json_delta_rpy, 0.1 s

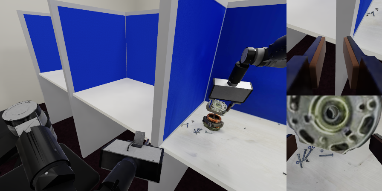R 702 -403 146, 39 -12 -91, -32 -95 -1, 73. L 477 -22 139, 88 -24 -41, -27 -96 -1, 17. Base. Camera 123 -2 472, 91 -4 -42, -3 -100 3

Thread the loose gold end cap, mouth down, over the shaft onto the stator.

{"right": {"position": {"x": 2.4, "y": -0.4, "z": -0.1}, "grip": 0.44}}
